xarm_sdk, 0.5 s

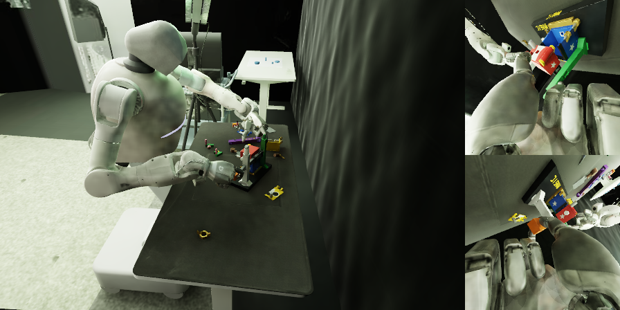R 412 -155 115, 36 54 -76, -85 53 -2, 17, tips -48 -82 193, -47 -107 193, -28 -80 96, -7 -84 89, 10 -90 78. L 488 105 136, -17 -69 -71, 97 -24 -1, 92, tips -56 43 197, -57 151 197, -25 77 97, -6 79 93, 13 85 83. Camera 473 -1095 816, -6 84 -53, 100 7 0
right.set_servo_cartesian([411.8, -154.7, 115.5, -178.2, 40.4, -121.0])
right.set_gripper_position(155)
right.move_thumb(-48.5, -82.3, 192.9)
right.move_index(-47.2, -107.3, 193.1)
right.move_middle(-27.6, -79.5, 96.2)
right.move_ring(-7.1, -83.6, 88.9)
right.move_little(10.0, -90.1, 78.5)
left.set_servo_cartesian([488.1, 104.8, 135.7, -179.6, 45.1, 76.3])
left.set_gripper_position(791)
left.move_thumb(-56.4, 42.8, 197.0)
left.move_index(-57.4, 150.9, 197.0)
left.move_middle(-25.5, 77.0, 97.0)
left.move_ring(-6.1, 78.6, 92.7)
left.move_little(12.9, 84.7, 83.5)

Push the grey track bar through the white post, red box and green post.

right.set_servo_cartesian([415.5, -148.1, 115.6, -178.4, 40.3, -121.1])
right.set_gripper_position(0)
right.move_thumb(-48.7, -81.8, 193.2)
right.move_index(-47.1, -107.1, 193.0)
left.set_servo_cartesian([488.1, 104.7, 135.9, -179.7, 45.0, 76.2])
left.set_gripper_position(817)
left.move_thumb(-56.2, 43.6, 197.1)
left.move_index(-57.3, 150.7, 197.1)
left.move_little(12.9, 84.9, 83.3)
